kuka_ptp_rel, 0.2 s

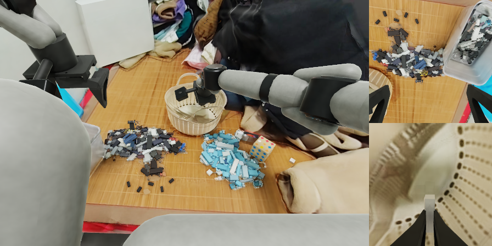R joints -57 5 -63 -59 -24 33 -55, 651 -10 65, 34 1 -94, 92 18 34, 8. L joints -42 98 -19 -124 7 -69 -88, 365 279 303, 3 0 -100, -5 100 0, 89. Torso joints 263. Base. Camera 64 60 549, 70 1 -72, 0 -100 -1

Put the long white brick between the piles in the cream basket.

R: PTP_REL {A1 3.37, A2 -3.96, A3 2.19, A4 6.83, A5 -3.34, A6 -3.40, A7 1.83}
R: GRIP(3.5)
